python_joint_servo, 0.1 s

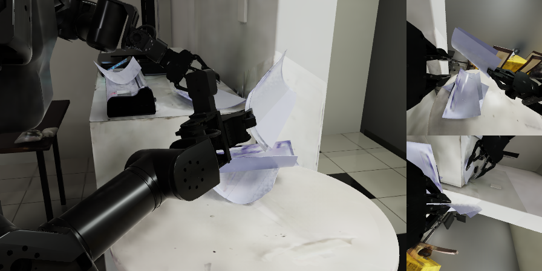R joints 3 -25 31 -119 -5 9 10, 450 19 205, 70 72 1, 69 -67 26, 4. L joints -21 78 -44 -159 -1 60 -15, 409 180 232, 78 -31 -54, -59 -7 -81, 37. Camera 164 -751 462, 22 91 -35, 97 -23 0
right.servo_j([0.056, -0.435, 0.538, -2.080, -0.089, 0.153, 0.179])
right.gripper.move(0.004)
left.servo_j([-0.364, 1.363, -0.766, -2.766, -0.017, 1.055, -0.253])
left.gripper.move(0.037)

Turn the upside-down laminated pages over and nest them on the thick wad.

right.servo_j([0.004, -0.498, 0.601, -2.057, 0.130, 0.092, 0.144])
right.gripper.move(0.000)
left.servo_j([-0.436, 1.402, -0.835, -2.748, -0.162, 0.963, -0.387])
left.gripper.move(0.036)
